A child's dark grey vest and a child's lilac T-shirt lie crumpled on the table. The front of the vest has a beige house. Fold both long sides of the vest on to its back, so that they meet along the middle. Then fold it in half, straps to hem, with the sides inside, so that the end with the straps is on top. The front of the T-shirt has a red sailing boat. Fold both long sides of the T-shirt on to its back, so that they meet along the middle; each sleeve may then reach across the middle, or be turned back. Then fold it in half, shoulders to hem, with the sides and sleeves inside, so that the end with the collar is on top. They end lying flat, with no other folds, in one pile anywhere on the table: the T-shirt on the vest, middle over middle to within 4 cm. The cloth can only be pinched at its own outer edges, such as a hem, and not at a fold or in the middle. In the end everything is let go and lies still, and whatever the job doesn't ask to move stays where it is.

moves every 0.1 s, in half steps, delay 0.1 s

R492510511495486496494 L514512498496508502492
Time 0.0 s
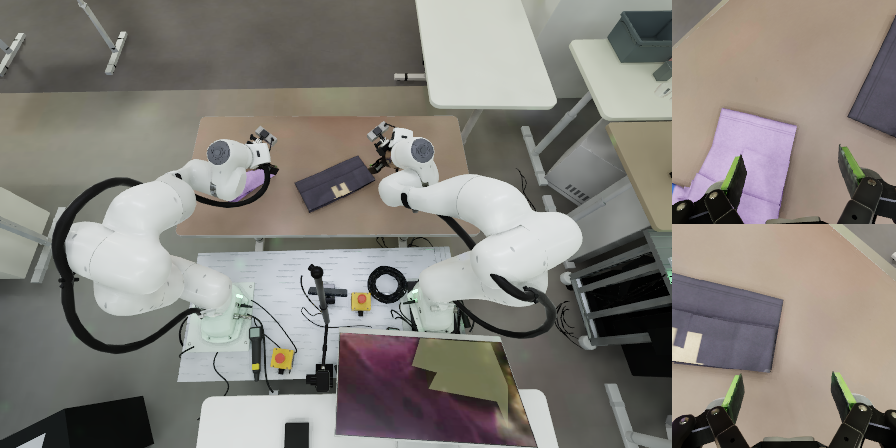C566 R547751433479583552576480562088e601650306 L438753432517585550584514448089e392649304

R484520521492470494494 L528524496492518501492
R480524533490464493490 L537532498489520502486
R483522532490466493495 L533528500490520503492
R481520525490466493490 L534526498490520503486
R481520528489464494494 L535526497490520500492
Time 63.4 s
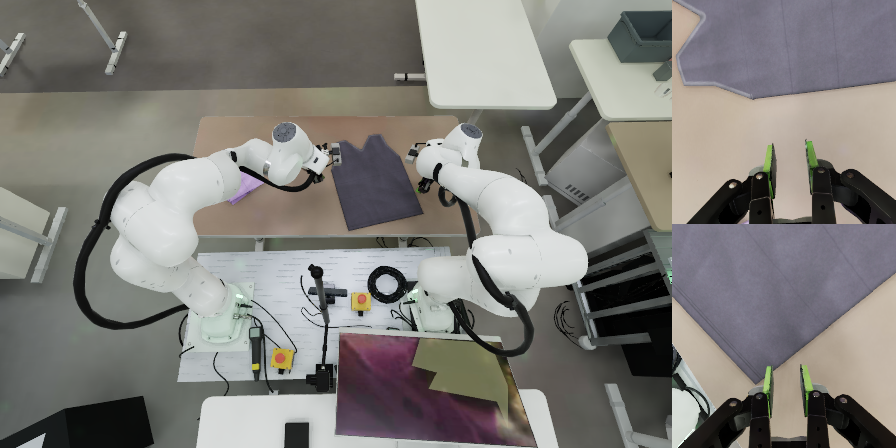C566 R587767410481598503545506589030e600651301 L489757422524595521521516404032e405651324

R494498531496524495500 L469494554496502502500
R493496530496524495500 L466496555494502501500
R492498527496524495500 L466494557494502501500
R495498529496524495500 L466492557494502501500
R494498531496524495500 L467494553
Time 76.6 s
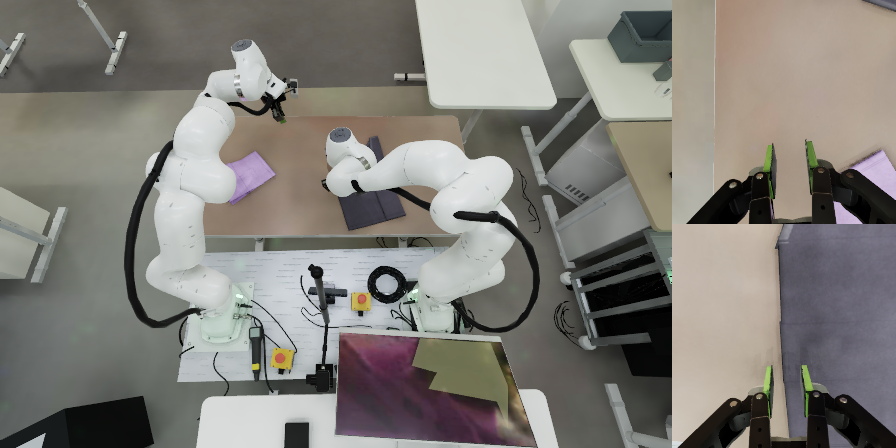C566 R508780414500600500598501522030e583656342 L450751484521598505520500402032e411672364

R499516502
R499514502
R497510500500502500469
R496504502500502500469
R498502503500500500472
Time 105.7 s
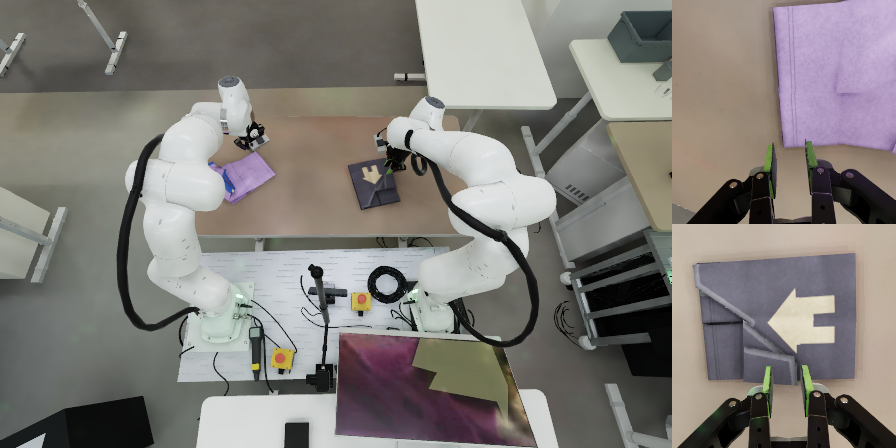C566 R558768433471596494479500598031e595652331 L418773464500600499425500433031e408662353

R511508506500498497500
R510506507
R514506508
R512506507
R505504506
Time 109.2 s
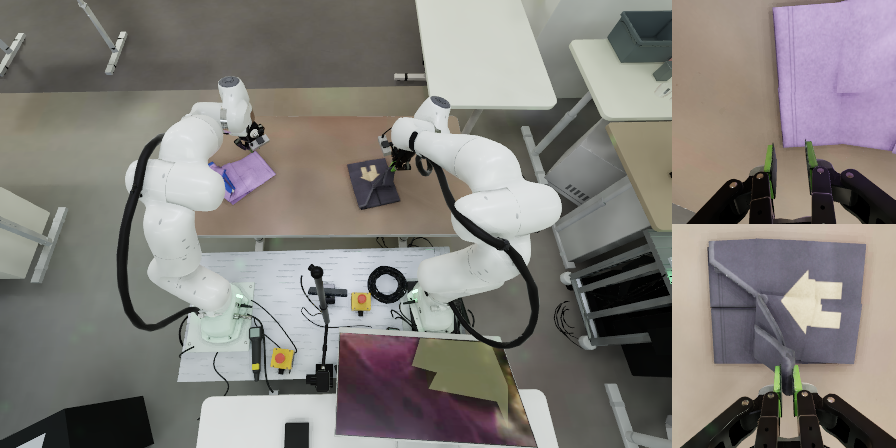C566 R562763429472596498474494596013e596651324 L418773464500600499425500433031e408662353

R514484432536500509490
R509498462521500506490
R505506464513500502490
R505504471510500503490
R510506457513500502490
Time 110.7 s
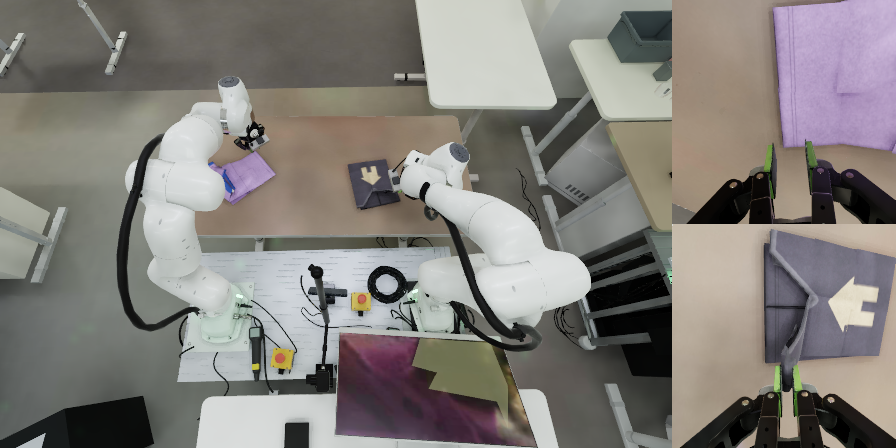C566 R567764407470593520474472592013e600654288 L418773464500600499425500433031e408662353

hold
hold
hold
hold
hold
hold
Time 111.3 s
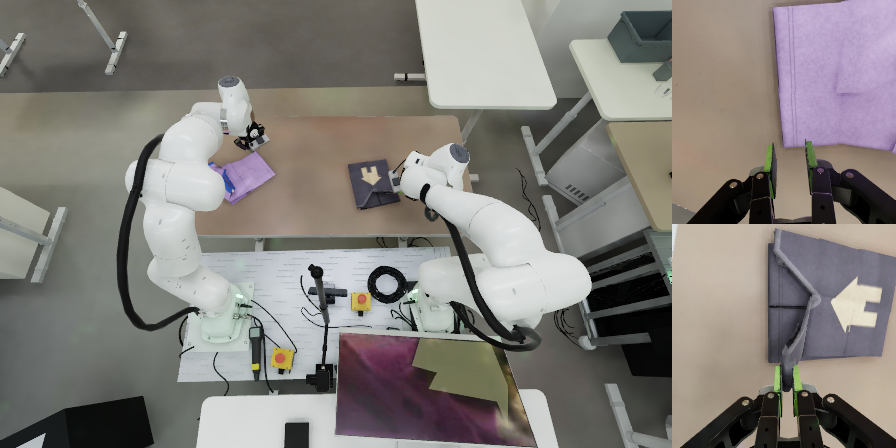C566 R567765406470593520473472592013e600654287 L418773464500600499425500433031e408662353

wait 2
R505502504
R510502507
R511502508
R510502510
R510502510
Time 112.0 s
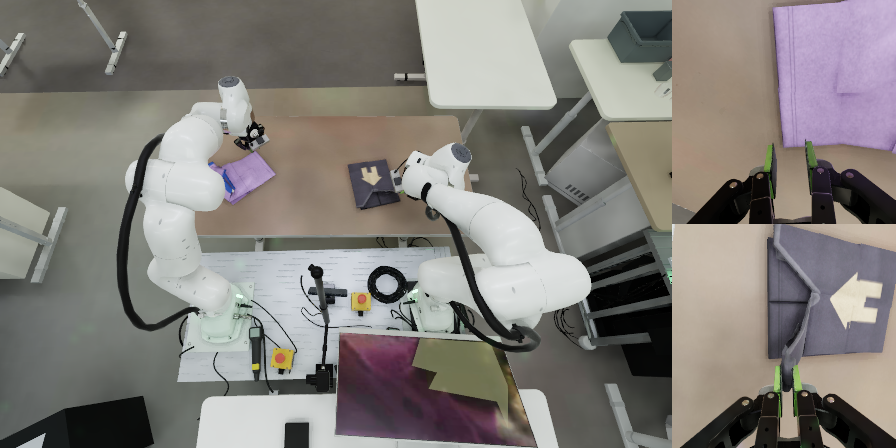C566 R569765407471594520474472592013e600654287 L418773464500600499425500433031e408662353

R511502508
R507502508
R502502504
hold
hold
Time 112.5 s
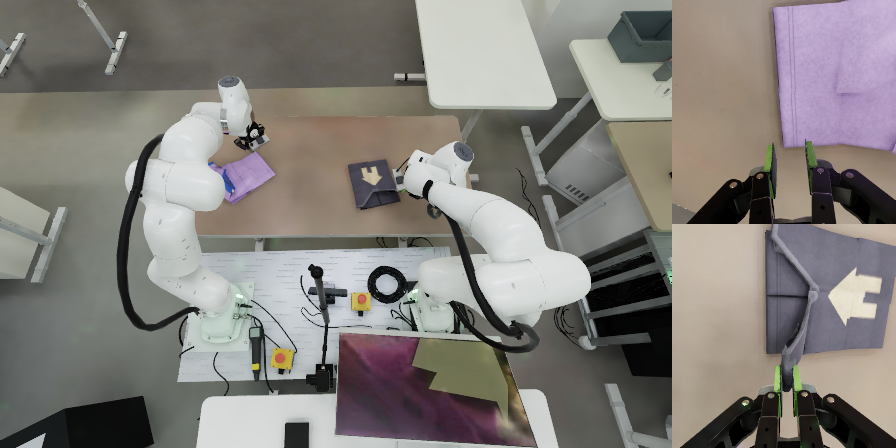C566 R571765408471594519474472592013e600654289 L418773464500600499425500433031e408662353

hold
hold
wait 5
R505500504
R511500506
R512500507
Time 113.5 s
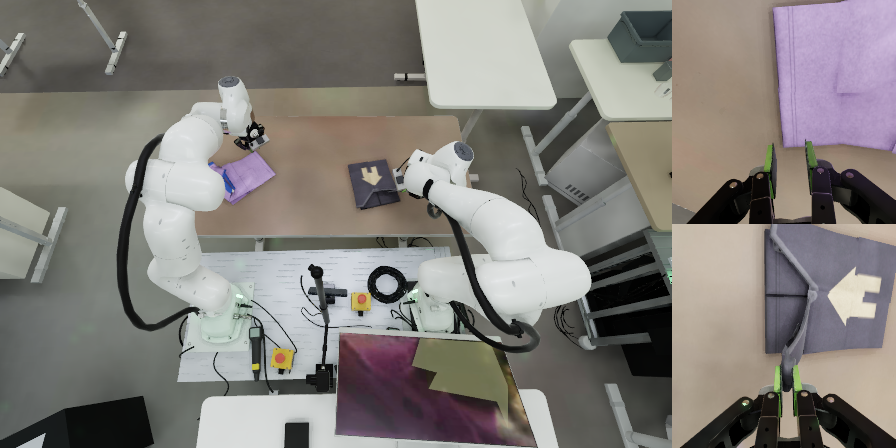C566 R571765409470593520474472592013e600654289 L418773464500600499425500433031e408662353

R514500505
R514500505
R514500505
R508500503
hold
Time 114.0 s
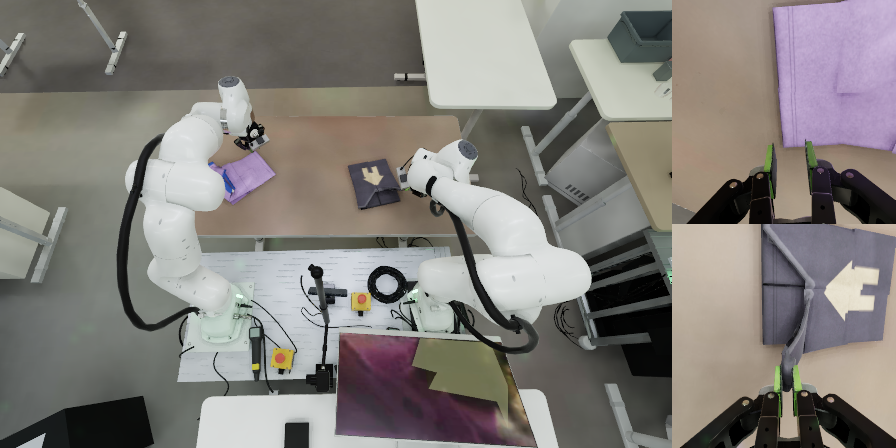C566 R574765410470593520474472592013e600653291 L418773464500600499425500433031e408662353

hold
hold
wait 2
R501498498500500500518
R501496498500500500518
R508452493499502502518
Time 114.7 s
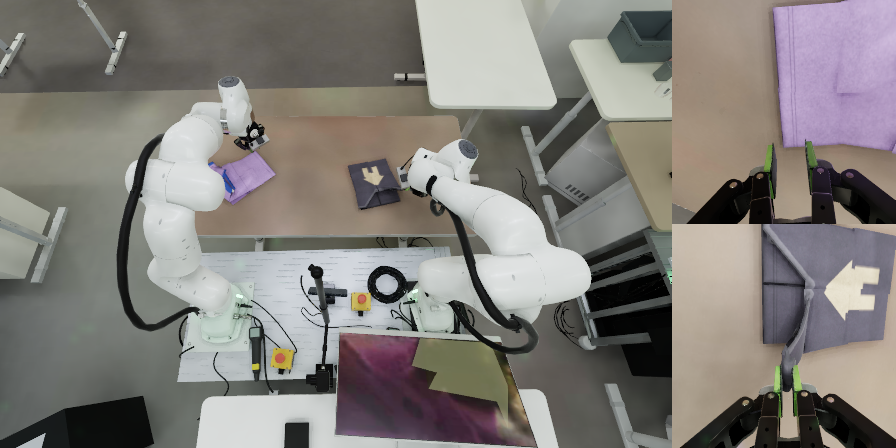C566 R574765410470594519473472592016e600654290 L418773464500600499425500433031e408662353

R516410489498502503510
R504382495495502506500
R488392503493504510500
R465406516492504511500
R456406515490504513500
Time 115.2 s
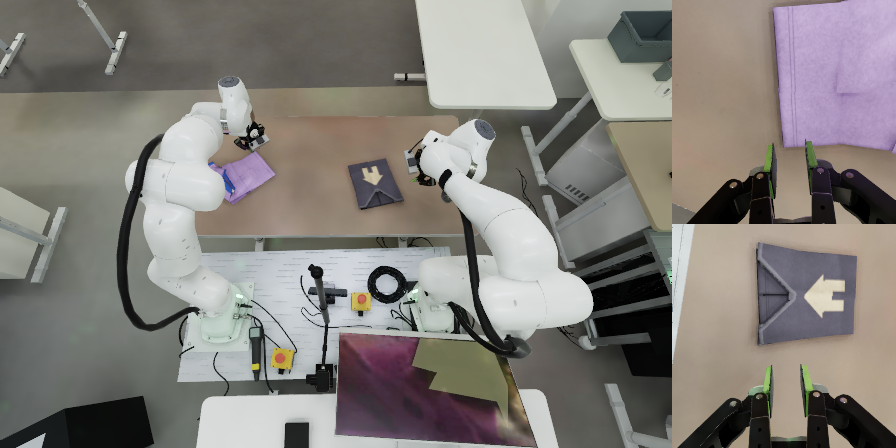C566 R574742410466592518477474594030e600657281 L418773464500600499425500433031e408662353

R442408514492504514500
R438412516492504514500
R435416516490504513500
R435414516490504513500
R435412516490504513500
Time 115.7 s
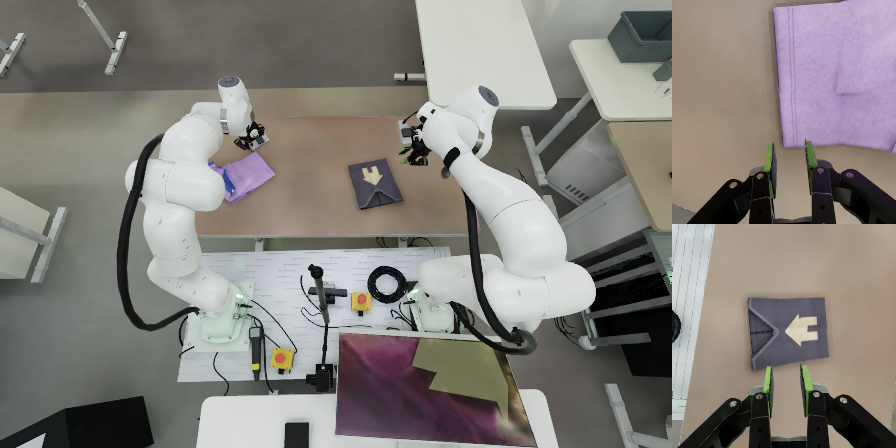C566 R559718413456589512484479596030e602655286 L418773464500600499425500433031e408662353

R436412514490504513500
R436412514490504513500
R434412515492504514500
R433412512490504513504
R434412510490504513500
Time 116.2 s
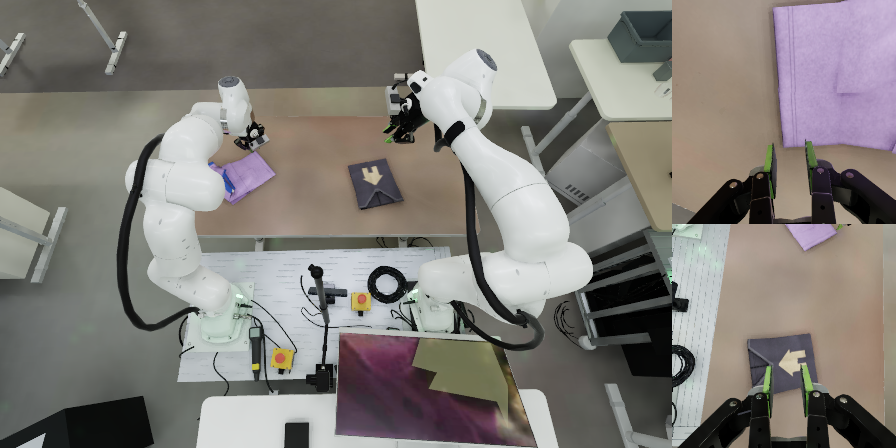C566 R543695417447584508490485598031e602652295 L418773464500600499425500433031e408662353

R436412512490504513508
R436414512490504513505
R436412509489504512508
R433410509489504512500
R434410510490502513508
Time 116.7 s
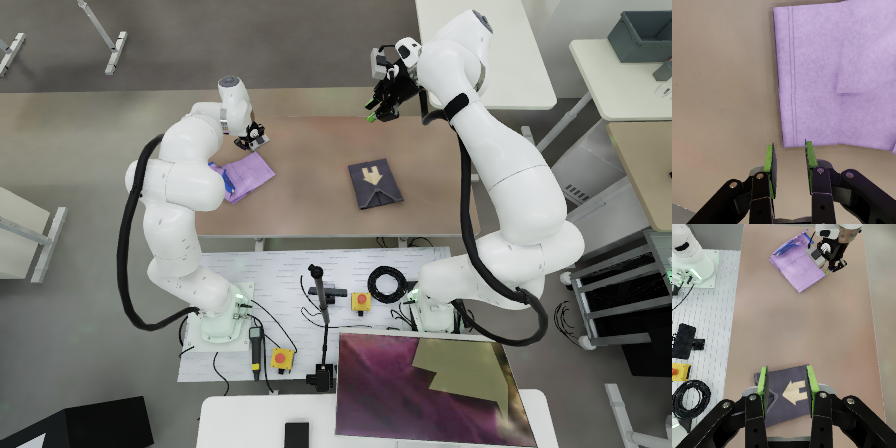C566 R525670419437578503496493600043e600650307 L418773464500600499425500433031e408662353

R434412510490502513505
R434412510490504513508
R434410510490504513500
R461448505494502508500
R489486504
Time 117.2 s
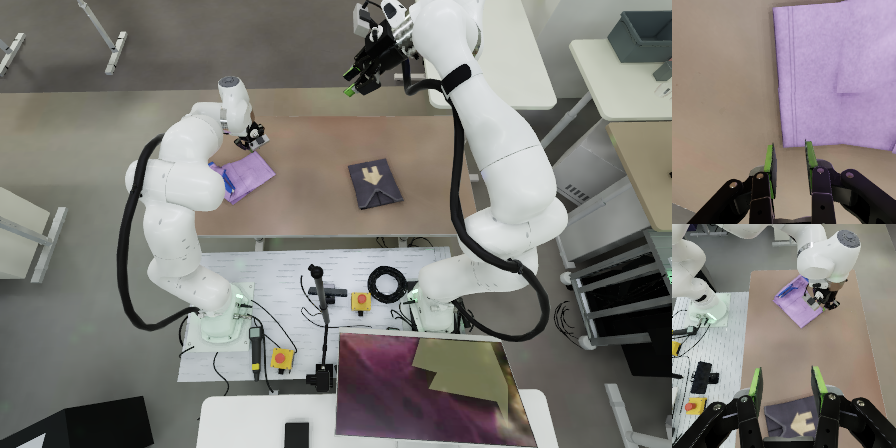C566 R510650421430571499499499600052e597650318 L418773464500600499425500433031e408662353

R502506501
hold
hold
hold
hold
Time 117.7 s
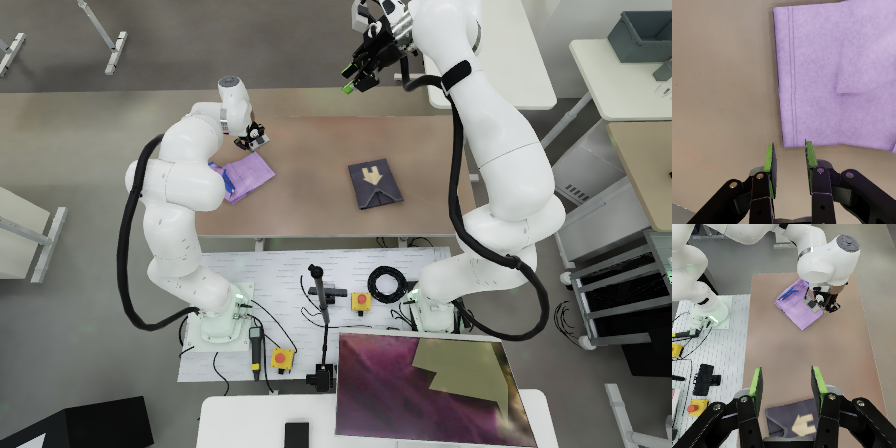C566 R510650421429571499499500600052e596650320 L418773464500600499425500433031e408662353

hold
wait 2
L502516501500502500500
L505528504500504500500
L506532505503504500500
L506520502
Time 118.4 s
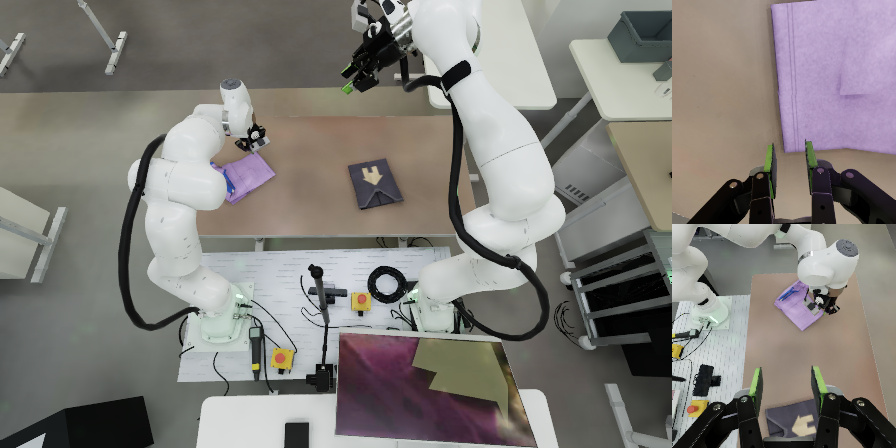C566 R510650421429571499499500600052e596650320 L419776464499600499424499435031e409663354

L501512498
L501512498
L500514500
L502516501
L502514501
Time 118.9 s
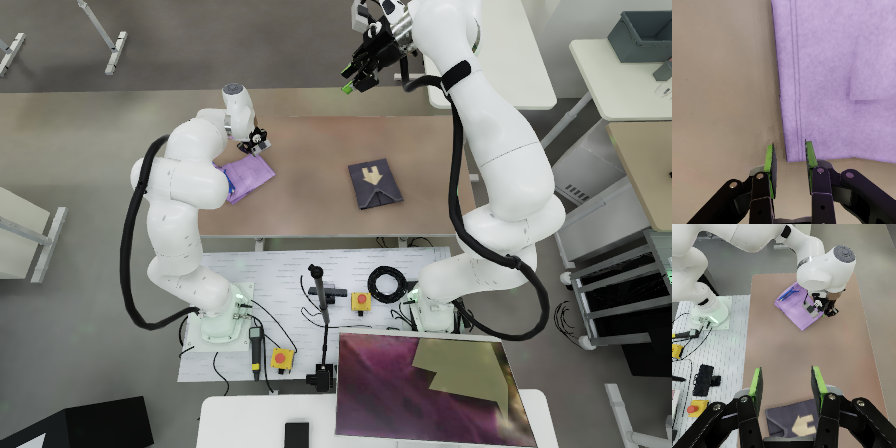C566 R510650421429571499499500600052e596650320 L419780464500600500424500435031e409664356

L502512501
L500508500498502499470
L501502498498502499470
L500500500501500498473
L503500500501500498484
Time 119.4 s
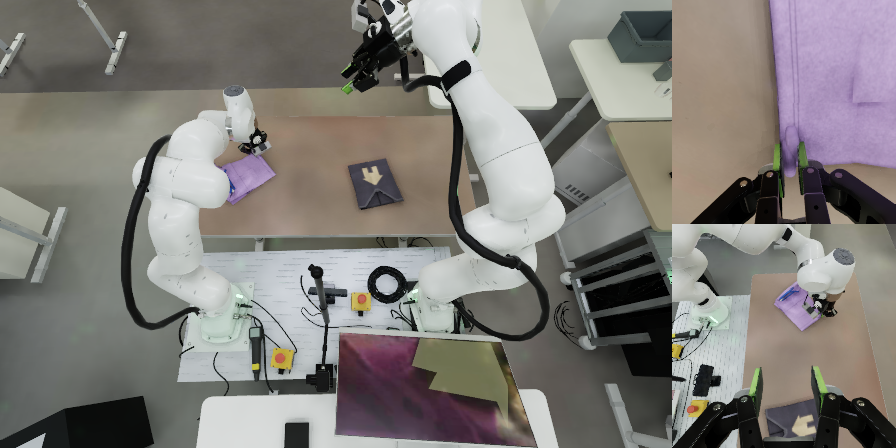C566 R510650421429571499499500600052e596650320 L419782464500600500423500436015e410665357

L501500498500500500488
L501498498500500500488
L500498500500500500488
hold
hold
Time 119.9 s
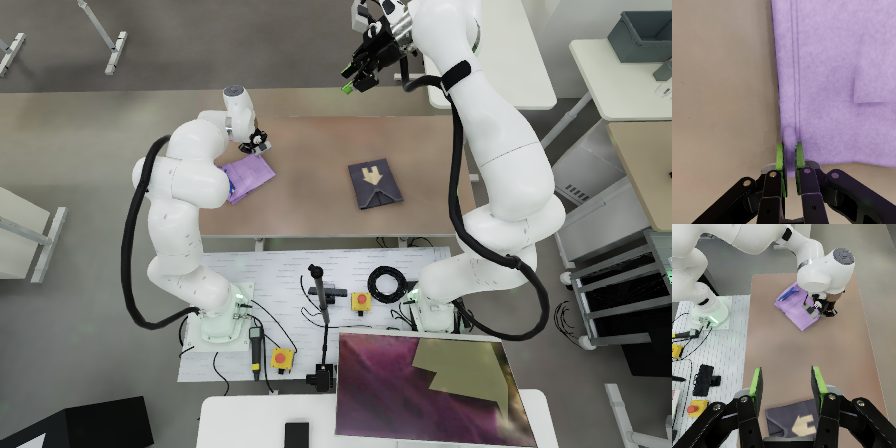C566 R510650421429571499499500600052e596650320 L419782464500600500423500436012e409665356

hold
L501470496
L500440490
L500420487
L499452492
R493502500 L501462496
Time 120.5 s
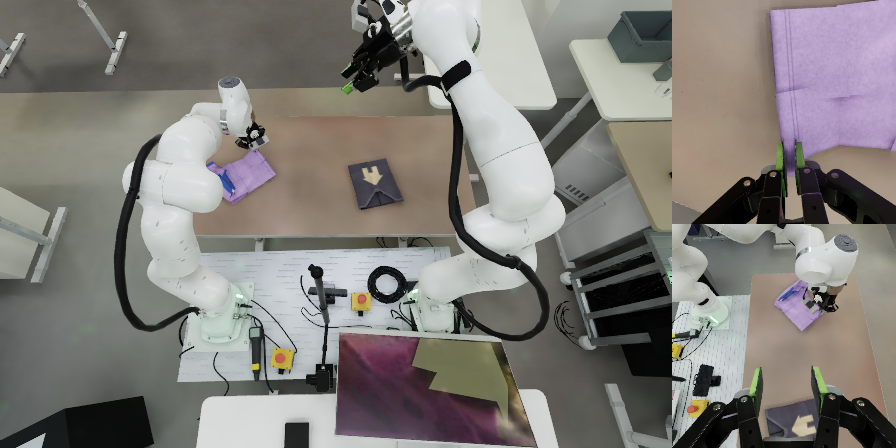C566 R510650421429571499499500600052e596650320 L419771463500600500423500436012e407661351

R484504501 L503450492
R479504501 L501422488
R486504502 L498448489
R480510503 L499462492
R469518501 L503454490
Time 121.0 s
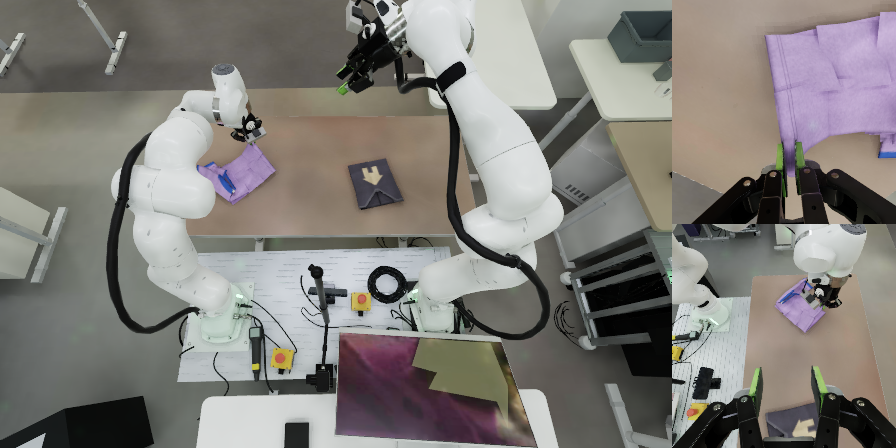C566 R506650421429570499498500600052e595650320 L419758460500600500423500436012e404657345

R459526501 L503426482
R476518502 L501448486
R486520502 L501460486
R484530501 L504454485
R476544502 L504426475
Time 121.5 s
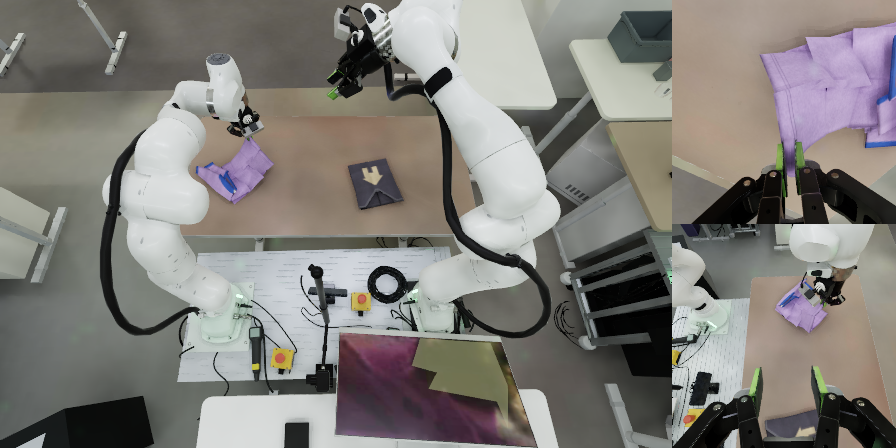C566 R500655421429571498498501600052e595650320 L420745457500600500423500436012e402655340

R484528501 L502450481
R488522499 L502462484
R487526498 L505456484
R478540499 L504428475
R487528500 L500450480
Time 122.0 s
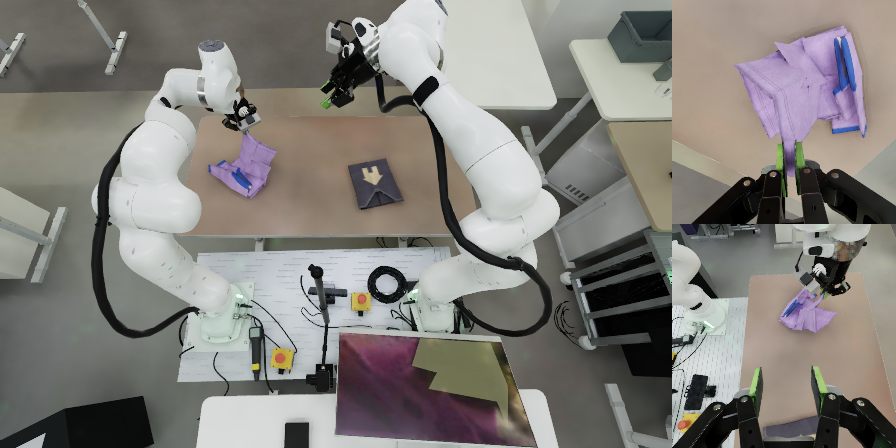C566 R495663421429571498499501600052e594650319 L420730452500600500423500436012e400653334

R497508500 L502462484
R503496500 L505454484
L505428474
L500450480
L502462484
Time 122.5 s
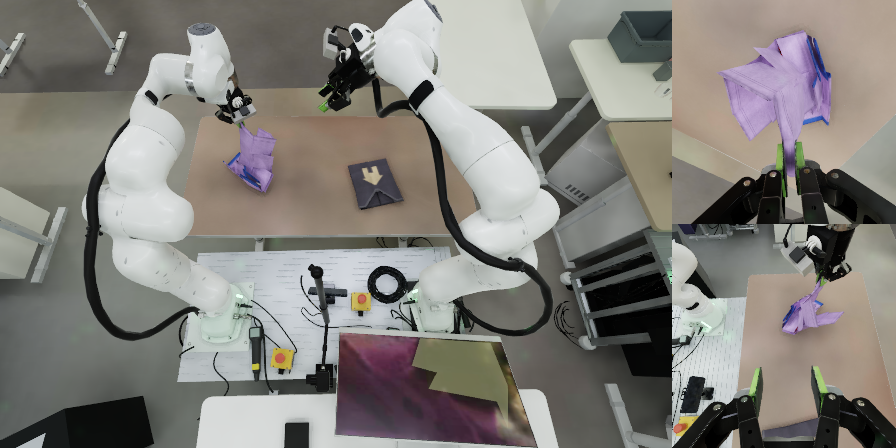C566 R494665421429571499499500600052e594650319 L421715446500600500423500436012e398651329

L505454484500498500490
L504426475
L500450480
L502462484
L506456482
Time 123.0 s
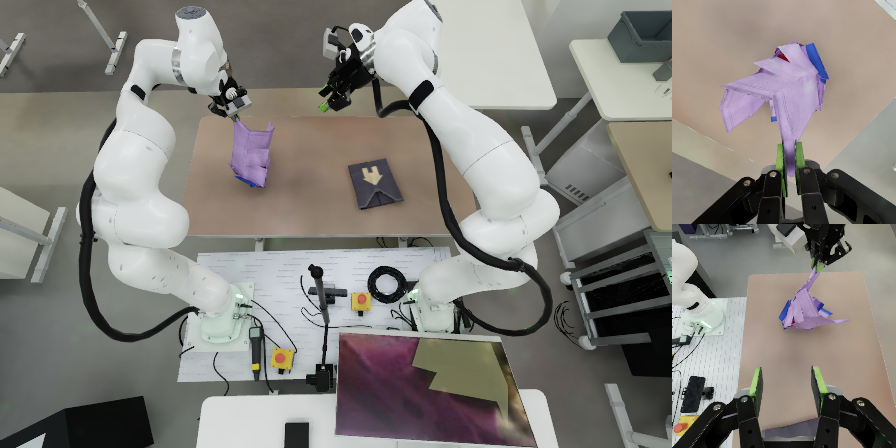C566 R494665421429571499499500600052e594650319 L421703442500600500424500435012e396650325

L506428472
L500450480
L502460484
L505454481
L506430469
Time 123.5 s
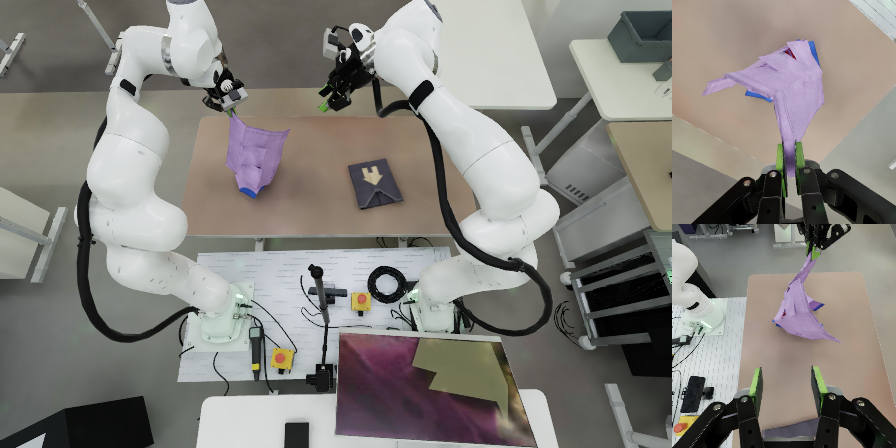C566 R494665421429571499499500600052e594650319 L422691437500600500424500435012e396650324

L503454477
L503462482
L505452481
L506428469
L503454480
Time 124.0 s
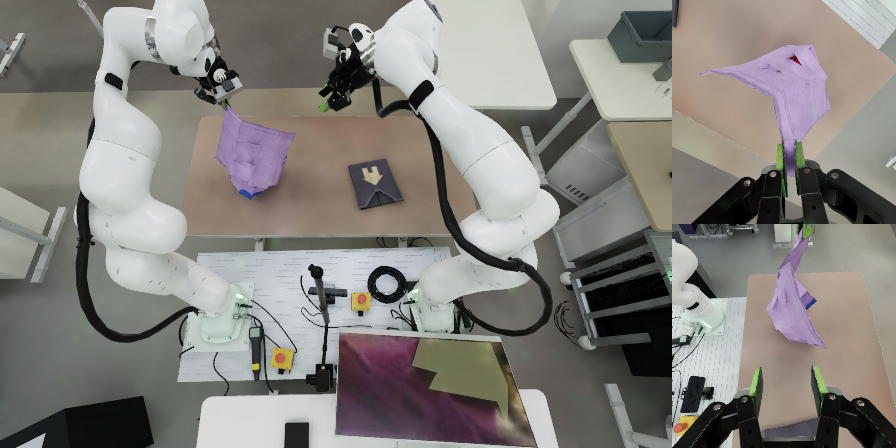C566 R494665421429571499499500600052e594650319 L423674429500600501424501435012e396650323

L504462485
L505452484
L505428471
L506452479
L506464489504498498490
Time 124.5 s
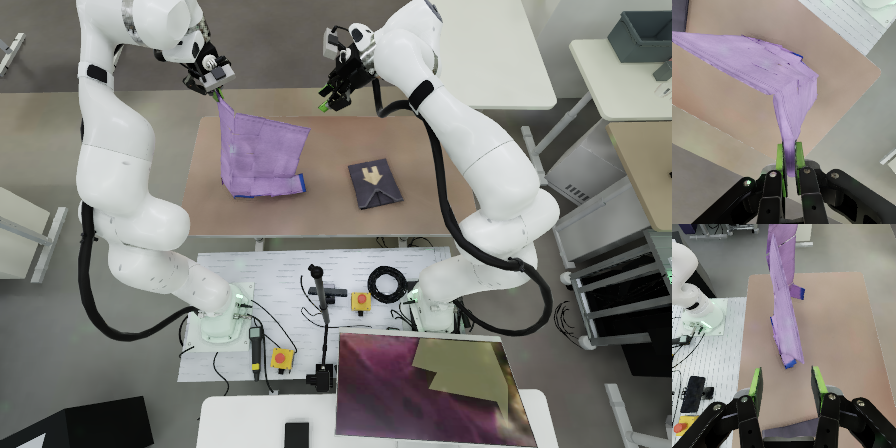C566 R494665421429571499499500600052e594650319 L423661423500600501424500435012e397650325

L507460490508498496490
L502460487507500498490
L501466486507502498490
L504474498510502497490
L504466495511500496490
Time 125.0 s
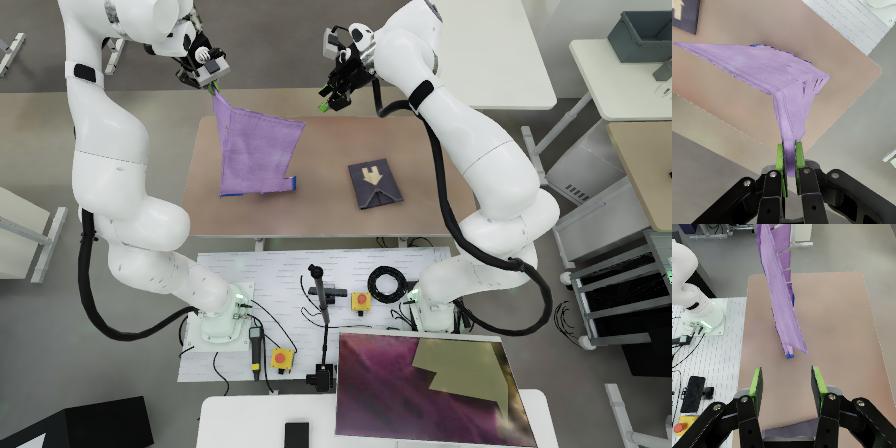C566 R494665421429571499499500600052e594650319 L423654421502600507424506435012e397650324

L499480492
L502488497503500500490
L506488499506500499490
L504480498507500498490
L501484496506500499490
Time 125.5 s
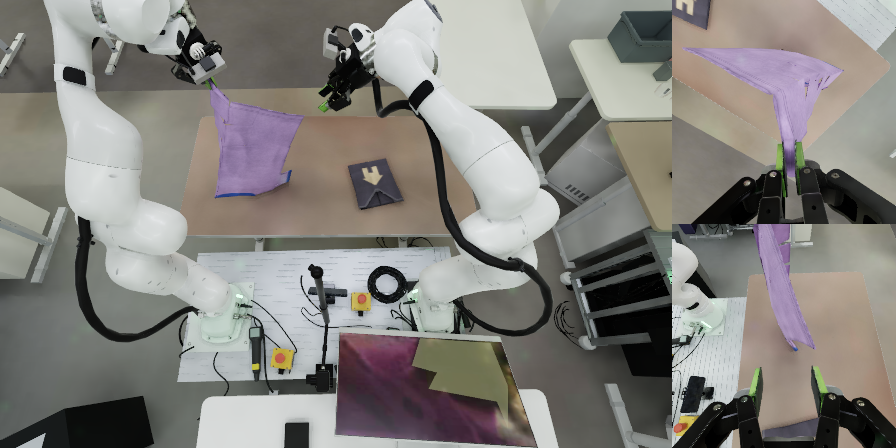C566 R494665421429571499499500600052e594650319 L424648420504599513425511435012e396650322

L501488498
L501486498506500499490
L501484498
L501492498
hold
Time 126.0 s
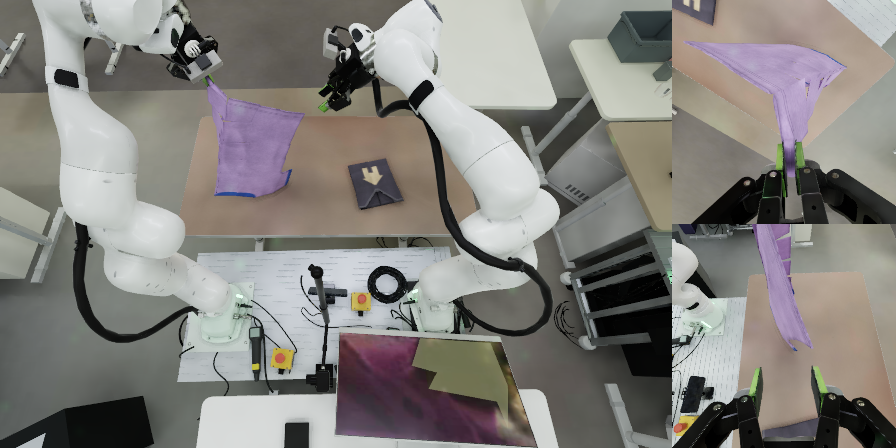C566 R494665421429571499499500600052e594650319 L423645419504598517425514435012e396650321

hold
hold
hold
hold
hold
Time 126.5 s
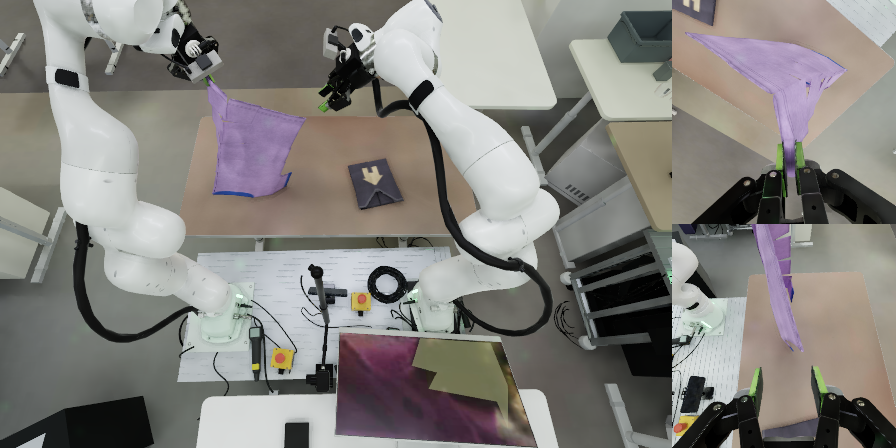C566 R494665421429571499499500600052e594650319 L424645419504599516425514436012e396650321

hold
hold
hold
hold
hold
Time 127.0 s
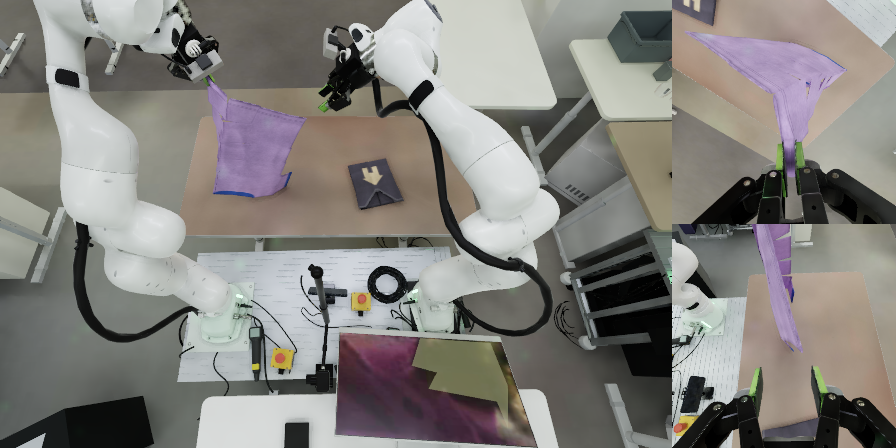C566 R494665421429571499499500600052e594650319 L424645419504599517425514436012e396650321

hold
hold
hold
hold
hold
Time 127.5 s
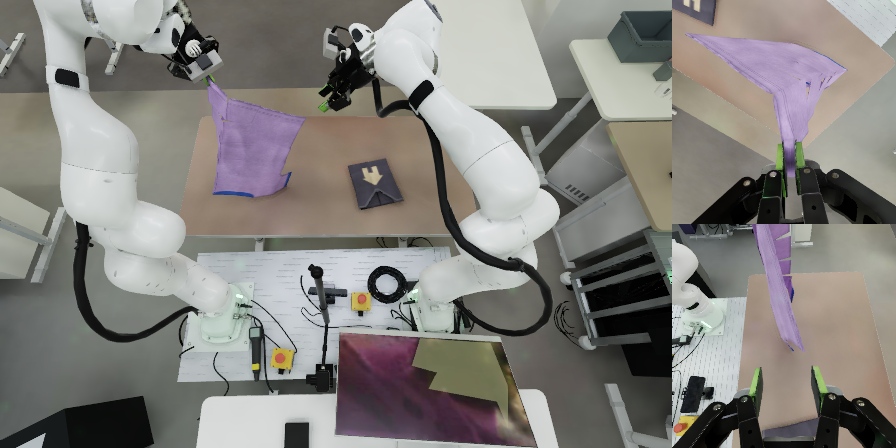C566 R494665421429571499499500600052e594650319 L424645419504599517425514436012e396650321

hold
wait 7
R493510515499486504500
R486518532498470509500
R483524545497464510500
R483518542497466510500
